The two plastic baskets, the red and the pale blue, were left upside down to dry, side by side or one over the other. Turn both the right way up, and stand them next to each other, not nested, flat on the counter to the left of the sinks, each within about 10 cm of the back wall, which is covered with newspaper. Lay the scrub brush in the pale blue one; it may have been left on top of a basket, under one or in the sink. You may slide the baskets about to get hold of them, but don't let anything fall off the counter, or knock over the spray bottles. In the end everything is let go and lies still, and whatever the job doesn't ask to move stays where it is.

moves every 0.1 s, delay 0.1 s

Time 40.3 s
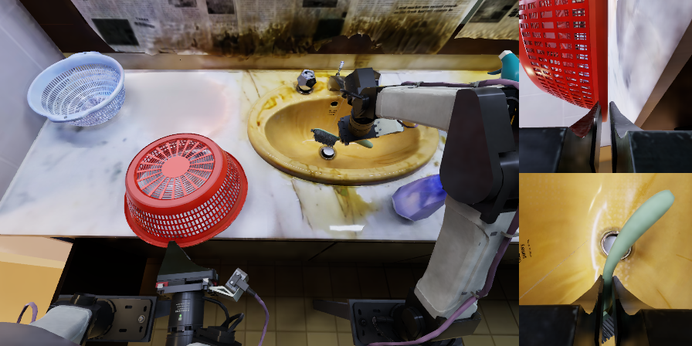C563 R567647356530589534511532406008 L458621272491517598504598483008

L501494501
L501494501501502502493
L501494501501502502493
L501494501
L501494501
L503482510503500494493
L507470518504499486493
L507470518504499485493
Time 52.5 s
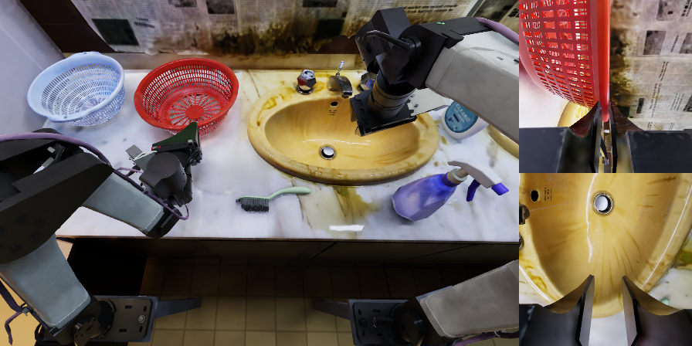C563 R559605335532588535519530407029 L458614345483505598498400505010

L499495501502499499523
L500497501
hold
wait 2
L502501489492500500500
L504504476484500500500
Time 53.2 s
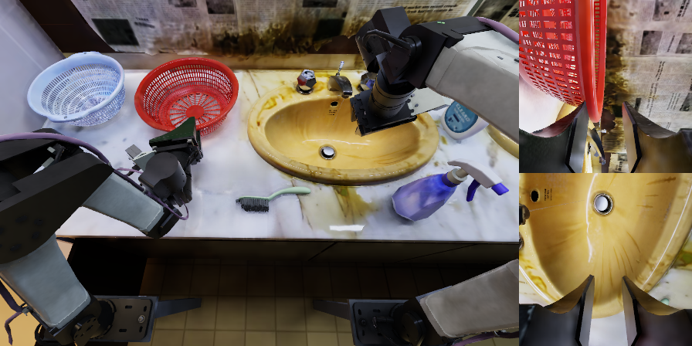C563 R559605335532588535519530407029 L458613345483504598497400503035

L509505472483505506508
L513510473484509512508
L514522479486512519506
L517526481487516524500
L523519482491520525500
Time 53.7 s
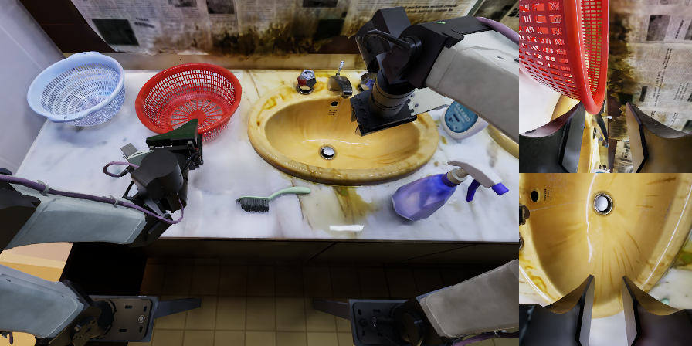C563 R559605335532588535519530407029 L461609338488512599501401513043

L526511482494522525500
L527509483496523525500
L526511482496524526500
L525513482496524526500
L525513481496524526500
